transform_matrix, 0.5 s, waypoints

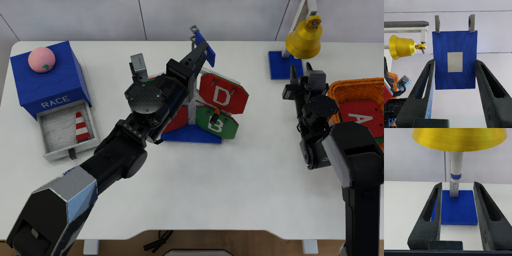R 557 -267 137, 100 2 -7, 2 -100 0, 36. L 449 1 379, 83 -56 1, -2 -1 100, 45. Camera 39 25 1035, 36 0 -93, -1 -100 0
right matrix: 0.074 0.019 0.997 0.557 0.004 -1.000 0.019 -0.267 0.997 0.003 -0.074 0.137; gripper: 0.036
left matrix: 0.564 -0.017 0.826 0.449 0.826 -0.010 -0.564 0.001 0.018 1.000 0.008 0.379; gripper: 0.045

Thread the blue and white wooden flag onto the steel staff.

right matrix: 0.074 0.020 0.997 0.558 0.005 -1.000 0.019 -0.267 0.997 0.003 -0.074 0.137
left matrix: 0.564 -0.012 0.826 0.449 0.826 -0.016 -0.564 0.002 0.020 1.000 0.001 0.373; gripper: 0.000
